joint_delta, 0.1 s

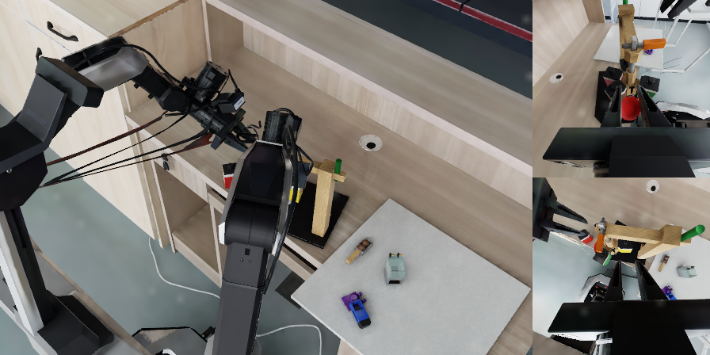R joints 31 115 -71 -3 -7 2, 433 -102 255, 61 28 -74, 41 -91 -1, 21. L joints -19 142 -93 -13 -52 37, 478 30 200, 17 -91 -39, -98 -18 0, 24. Camera -151 -547 1073, 50 43 -75, 65 -76 0

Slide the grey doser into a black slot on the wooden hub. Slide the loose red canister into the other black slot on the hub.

R432476614384575433501 L510472601410542459500
